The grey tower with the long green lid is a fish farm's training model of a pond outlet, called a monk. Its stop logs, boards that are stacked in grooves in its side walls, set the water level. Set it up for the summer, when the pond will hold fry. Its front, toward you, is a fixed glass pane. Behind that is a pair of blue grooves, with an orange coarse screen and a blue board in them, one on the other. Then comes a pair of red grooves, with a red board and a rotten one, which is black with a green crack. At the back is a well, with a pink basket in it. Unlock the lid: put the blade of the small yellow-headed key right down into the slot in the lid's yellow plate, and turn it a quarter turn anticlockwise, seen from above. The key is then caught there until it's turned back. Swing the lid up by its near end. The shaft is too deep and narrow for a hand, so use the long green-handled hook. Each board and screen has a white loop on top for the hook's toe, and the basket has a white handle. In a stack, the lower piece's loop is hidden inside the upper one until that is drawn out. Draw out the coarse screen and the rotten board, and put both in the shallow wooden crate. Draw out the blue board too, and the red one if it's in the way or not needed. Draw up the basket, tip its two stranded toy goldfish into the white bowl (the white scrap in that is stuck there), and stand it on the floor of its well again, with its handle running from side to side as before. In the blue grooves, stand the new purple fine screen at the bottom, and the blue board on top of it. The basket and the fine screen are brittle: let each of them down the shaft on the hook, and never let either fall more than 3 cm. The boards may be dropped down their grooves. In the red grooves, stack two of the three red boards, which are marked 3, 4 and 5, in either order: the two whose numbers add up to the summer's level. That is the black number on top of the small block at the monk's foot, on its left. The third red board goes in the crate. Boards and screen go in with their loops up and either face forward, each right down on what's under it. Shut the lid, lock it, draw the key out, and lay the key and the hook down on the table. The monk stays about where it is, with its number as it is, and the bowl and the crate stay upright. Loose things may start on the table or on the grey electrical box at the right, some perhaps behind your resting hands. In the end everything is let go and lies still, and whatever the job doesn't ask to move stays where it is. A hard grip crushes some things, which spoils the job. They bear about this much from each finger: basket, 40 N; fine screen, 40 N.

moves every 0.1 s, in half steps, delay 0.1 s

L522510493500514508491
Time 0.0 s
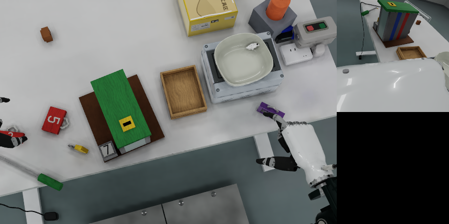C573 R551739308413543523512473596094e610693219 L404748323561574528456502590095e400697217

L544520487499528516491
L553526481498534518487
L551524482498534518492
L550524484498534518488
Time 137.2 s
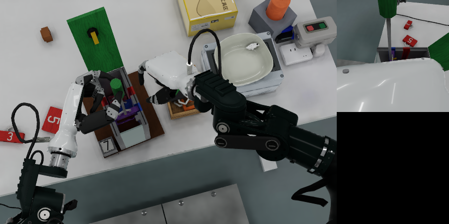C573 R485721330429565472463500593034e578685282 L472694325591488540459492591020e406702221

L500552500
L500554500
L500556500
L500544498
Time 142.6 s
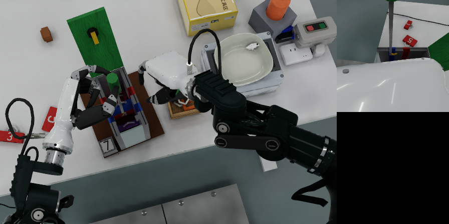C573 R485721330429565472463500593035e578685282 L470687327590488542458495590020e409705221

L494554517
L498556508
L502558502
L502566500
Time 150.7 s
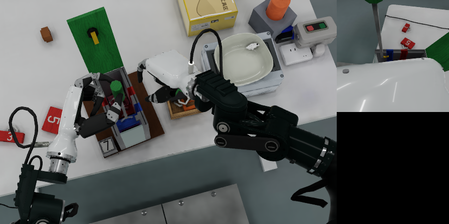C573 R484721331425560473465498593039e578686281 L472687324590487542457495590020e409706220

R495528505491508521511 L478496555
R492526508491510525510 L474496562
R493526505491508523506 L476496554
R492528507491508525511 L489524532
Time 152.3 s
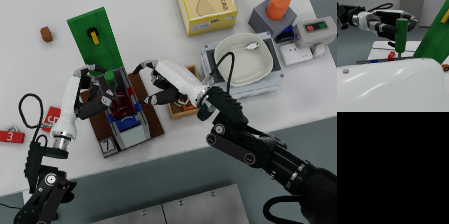C573 R480732336403517481481499598063e571701271 L465718339590487543456494590020e419711224

R502496502 L501506506
L497508514
L496504520
L493500523
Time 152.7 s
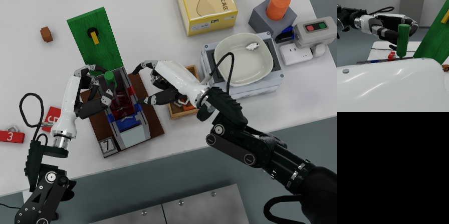C573 R480732336403517481481499598063e571700272 L464720341590488542457495590020e420711226

L497488516
L501478506e486488507
L502452500e475482503
L498434500
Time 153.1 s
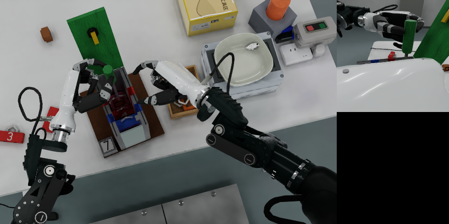C573 R480732336403517481481499598063e571700272 L464717343590487542457495590020e419709228

L500450500
L498450502
L498440502
L498434502
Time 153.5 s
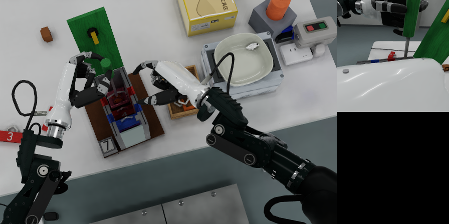C573 R480732336403517481481499598063e571700272 L464707343590488542457496590020e415706229

L498436500
L498430500
L498434502
Re502492509 L498434502
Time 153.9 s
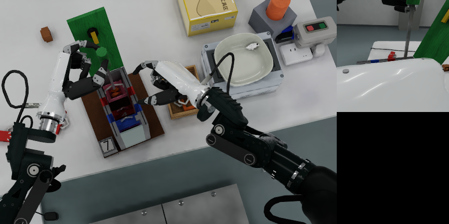C573 R480732336403517481481499598063e572700272 L464694343590487542457495590020e412702230

Re502492509 L498432500
R501496504 L500434500
L505450489
L508460481
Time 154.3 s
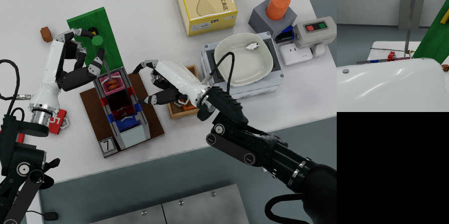C573 R480732336403517481481498598063e572699273 L464682343590487542457495590020e410698232

L509466479
L503480488
L503490488
L503498484
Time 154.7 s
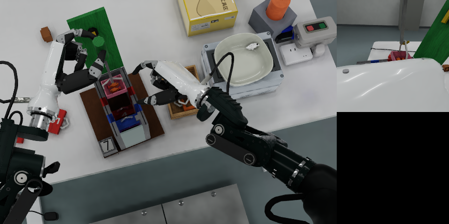C573 R480732336403517481481499598063e572699273 L465677339590487542457495590020e409697232

L506500483
L503502486
L505502489e487490495
L504504491e486486497
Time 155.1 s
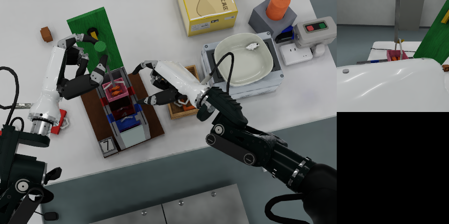C573 R480732336403517481481499598063e572699273 L466677336590487542457495590020e408697231

L504500491
L505498489
L502500490
L501504496
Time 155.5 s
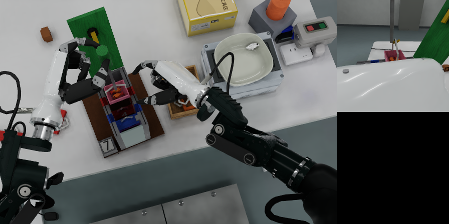C573 R480732336403517481481499598063e572699273 L467676334590487542457494590020e406696230

L498504500
hold
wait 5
R484506499
R472512496
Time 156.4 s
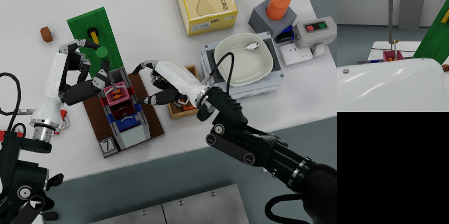C573 R480732337403517482481499598063e571699273 L467677334590487542457495590020e406696230

R465510490
R471506492
R477504495
R480504496
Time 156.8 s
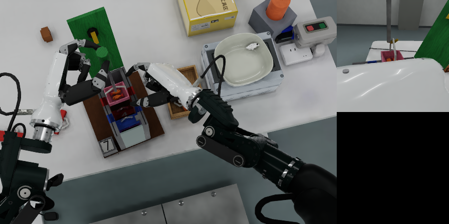C573 R475734336403517482481499598063e567700273 L467677334590487542457495590020e406696230

R483504494
R485504495
R487502495e492494508
R487502495e492492508
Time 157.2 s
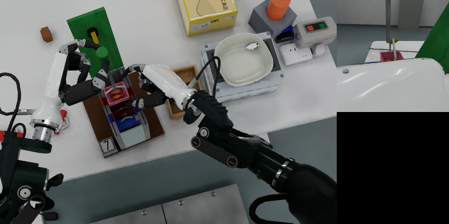C573 R472735335403517482481499598063e564700273 L467677334590487542457495590020e406696230

R488500499
R492500500
R493500496500500500460
R495500497500500500460
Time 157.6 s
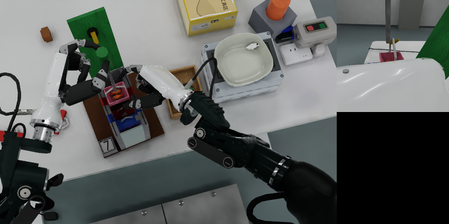C573 R471736335403517482481499598054e563699274 L467677334590487542457495590020e406696230

R495500497500498500479
R497500495500498500484
R497498495500500500484
R497500497500500500484
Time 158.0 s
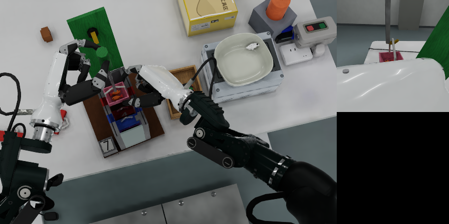C573 R471735335403517482481498598042e563699274 L467677334590487542457495590020e406696230

hold
hold
hold
hold
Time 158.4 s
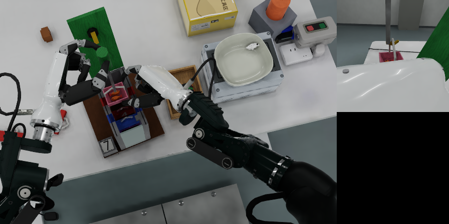C573 R470735335403517482481498598042e563699274 L467677334590487542457495590020e406696230

L502508500
L502518500
L502516500
L502508498
L511500476
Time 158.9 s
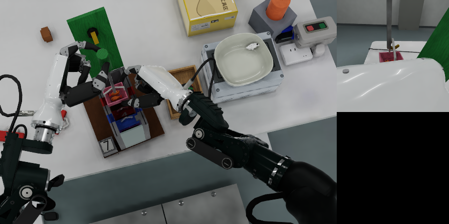C573 R470735335403517482481498598042e563699274 L467679334590487542457494590020e406697229

L522500456
R529492508501502496490 L516504467
R555482518504502491490 L505504489
R576480529505504489490
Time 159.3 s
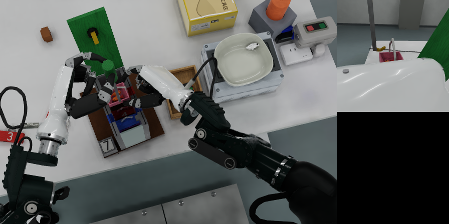C573 R473734335404519481481498598042e565699275 L470679329590487542457494590020e405698227

R552486524504504493490 Le493490503
R552492524504504493490e537478508 Le493490503
R562494524504504491490
R577490533506506489490
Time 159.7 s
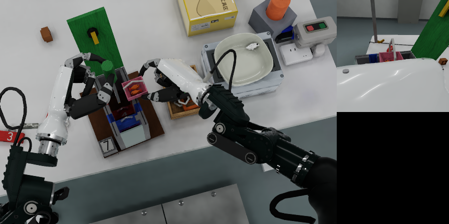C573 R484733338405525483482498598042e574695276 L469679329590487542457495590020e404697227

R551492521504504493490
R551494521504504493490
R562496524504504491490
R577496531505506487490
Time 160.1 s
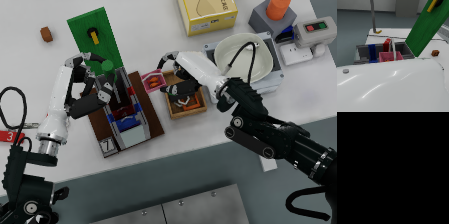C573 R495732342406531486484496599042e581692276 L470679329590487542457495590020e404697227

R553496520504504493490
R551496519504504493490
R561496522504504491490
R576496529505506489490
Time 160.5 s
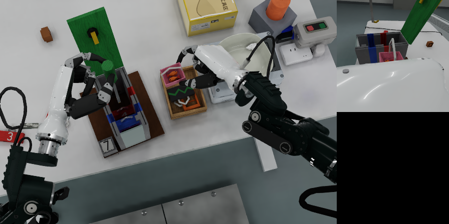C573 R508732347408539490487495599042e587688275 L470679329590487542457495590020e404697227

R551496521504504493490
R553496522504504493490
R562496524504504491490
R579496532505506487490
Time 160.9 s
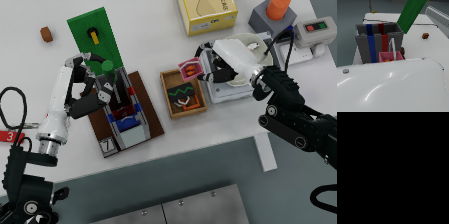C573 R517732350410543492488494599042e591685275 L470679329590487542457495590020e404697227

R553496522504504491490
R551494521504504493490
R560494523504504491490
R578496529505506489490
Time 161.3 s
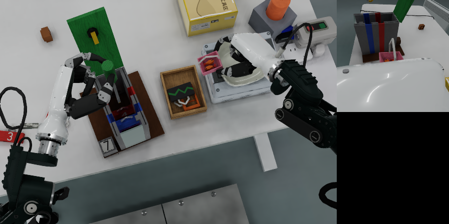C573 R528732354413549495490493599042e595682274 L470679329590487542457495590020e404697227

R551496521504504493490
R551496521504504491490
R560494523505504489490
R572494528505506489490
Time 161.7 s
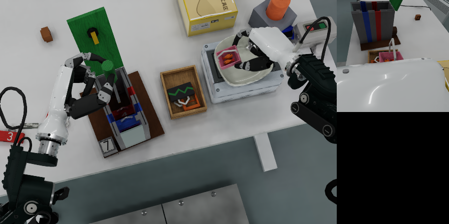C573 R539732358417555498492491599042e597680274 L470679329590487542457495590020e404697227

R549494519504502493490
R541496517504500491490
R539496517503500488490
R539494517503502488490
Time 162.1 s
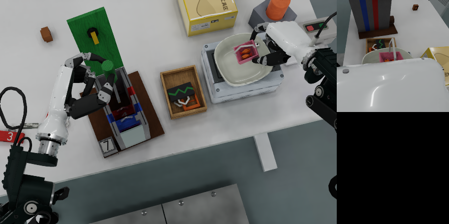C573 R549733361421561500492490599042e598678274 L470679329590487542457495590020e404697227

R530494515502502490490
R524494511502500492490
R520494511503500495490
R514494509
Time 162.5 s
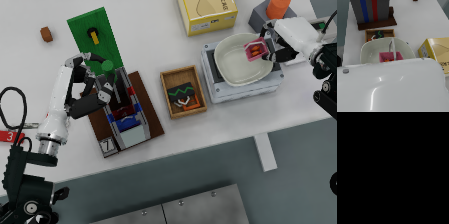C573 R554733363425566500492490599042e598676275 L470679329590487542457495590020e404697227

R507500506499496485490
R503504505497492475490
R500496510500492480490
R496496509500492482490
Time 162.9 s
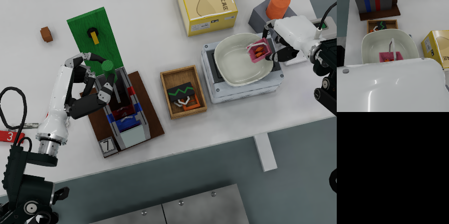C573 R556734363433575497487493599042e597675276 L470679329590487542457495590020e404697227

R495502505499492477490
R492500507499492477490
R492496507501494488490
R494492507
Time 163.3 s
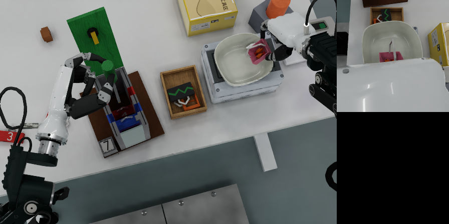C573 R556736364446584492481497598042e595672278 L470679329590487542457495590020e404697227

R499494504
R500496502
R500496502
R500496502
hold
R498504502497494485490
R496510501496490471490
R487504505499490465490
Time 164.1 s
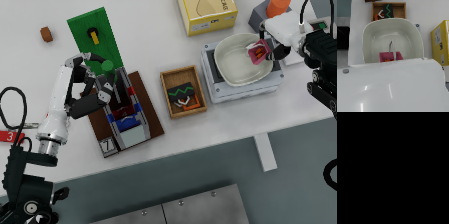C573 R556736364453588490478500598042e593671280 L470679329590487542457495590020e404697227

R483502502502492464490
R477496501506494464490
R478496499508496465490
R478496497508498465490
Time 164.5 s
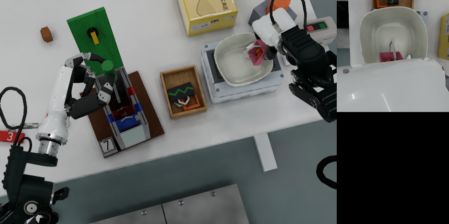C573 R555737364479597490475505597042e589669283 L470679329590487542457495590020e404697227

R478498497508498463490
R476496497506494464490
R476496497504492464490
R477494501499486467490
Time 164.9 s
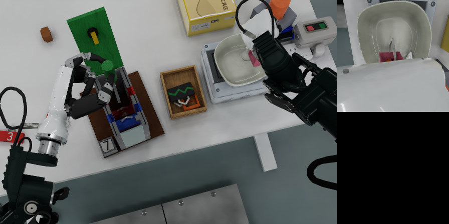C573 R553737364507600494475507597042e583668286 L470679329590487542457495590020e404697227

R475496503492480470490
R478492505490480469490
R478492505491482467490
R477492503493480468490
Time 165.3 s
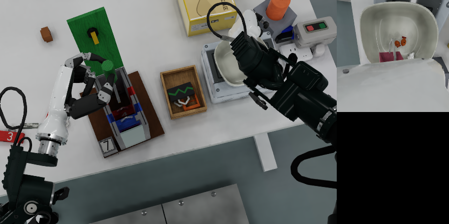C573 R550737364532594491466520592042e575666289 L470679329590487542457495590020e404697227

R477492503494480470490
R480494500504478472490
R480496498512476472490
R483504492511478476490
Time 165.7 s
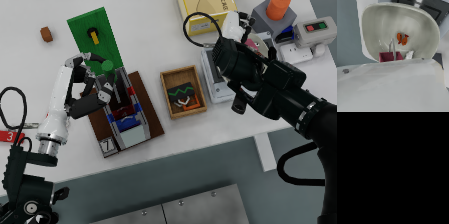C573 R547735364553585498458528586042e567664291 L470679329590487542457495590020e404697227

R485504493513480478490
R492504492510484484490
R492508490509484486490
R492506492512482482490
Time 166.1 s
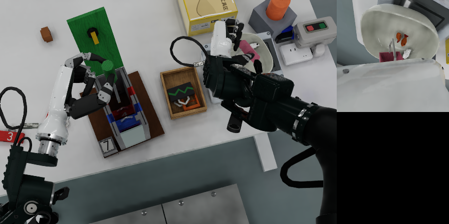C573 R544735364565575515450527582042e566665291 L470679329590487542457495590020e404697227

R496508491510486484490e492498500
R497506493504494493490e491496502
R492496500
R496496501
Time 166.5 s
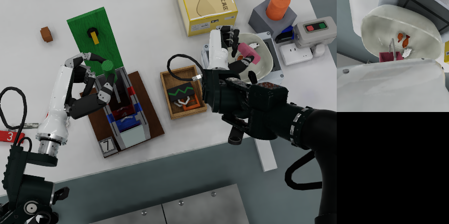C573 R544736362569569522447527580042e566665291 L470679329590487542457495590020e404697227

hold
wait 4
R503494503492510510490 L502498498
R507488506485520521490 L503498497498498500490
R515480514487524524490
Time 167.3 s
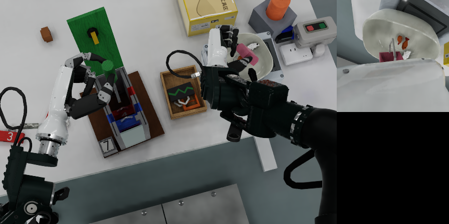C573 R544736362566574516449528581042e566664291 L470679328590487543457495590020e404696227

R516482512485524523490
R516482510486524526490
R516482510490524526490
R519486506496522530490
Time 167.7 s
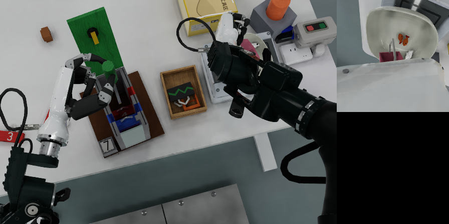C573 R546733363552585497458529586042e567661291 L470679328589487543456495590020e404696227

R518488504501522531490
R522494501506522530490
R523498499508520530490
R522500495508518530490
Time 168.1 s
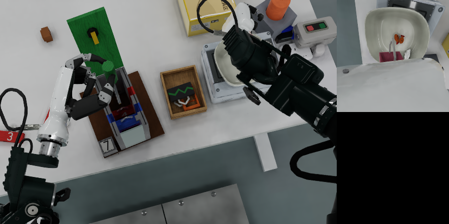C573 R547730365530595493465518592042e574661290 L470679328589487543456495590020e404696227

R522500495508518530490
R505502489503516533490
R489502483499514534490
R464504478497510534490
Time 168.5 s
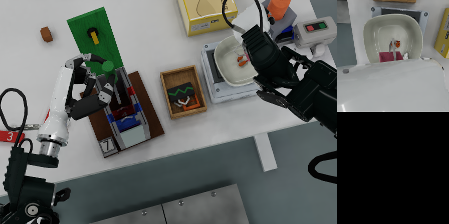C573 R547729363505600495473506596042e583663287 L470679328589487543456495590020e404696227

R448506474495506534490
R463508480495500521490e504500499
R465506482493500521490e502500498
R447498480494502529490
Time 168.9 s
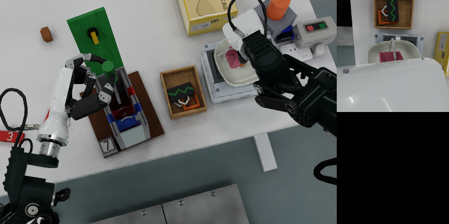C573 R538729359485599492475504597042e585664286 L470679328589487543456495590020e404696227

R456502484495502521490
R460510479493502521490
R442506475493502531490
R458508478495500521490
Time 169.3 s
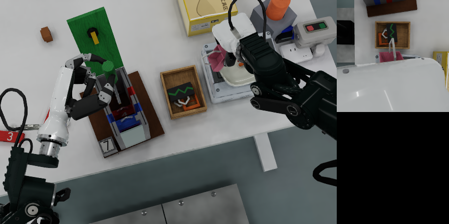C573 R528728356466593490476502597042e585666286 L470679328589487543456495590020e404696227

R458512478495500521490
R442508477493502531490
R456510478493500521490
R456512478493500521490
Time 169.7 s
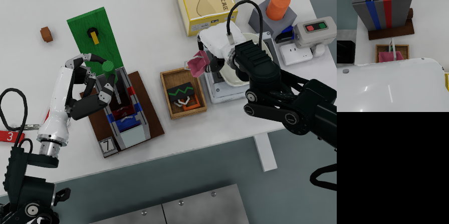C573 R518729352450586487477501597042e585670285 L470679328589487543456495590020e404696227

R440508475493500531490
R456512476493500523490
R456514476493500521490
R442510477494502529490
